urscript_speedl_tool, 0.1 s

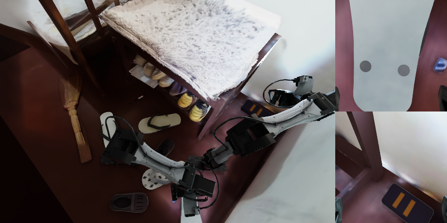R 522 560 397, 5 54 84, 100 2 -8, 98. L 110 807 -3, 12 95 -29, -99 8 -13, 98. Camera 871, 2 88 47, 100 -2 0

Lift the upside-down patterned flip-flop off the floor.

speedl(in_tool([0.000, 0.000, 0.000, 0.00, 0.00, 0.00]), a=5) # right
rq_move(0) # right
speedl(in_tool([-0.002, 0.007, 0.001, 0.00, 0.00, 0.00]), a=5) # left
rq_move(0) # left
